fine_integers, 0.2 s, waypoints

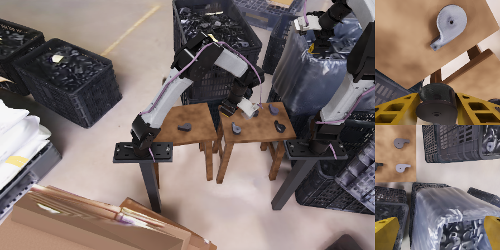R 331 -303 780, 36 23 -90, 91 12 40, 88. L 237 -37 496, 13 8 -99, -79 61 -6, 35. Camera -521 161 1332, 63 -1 -78, -2 -100 0
33053,-30296,77998,19006,22490,6396,8821,23687,-3678,49576,-13231,26761,201,3547

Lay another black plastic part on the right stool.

33034,-30328,78013,18996,22394,6488,8886,22297,-6654,47948,-9833,28155,800,2862
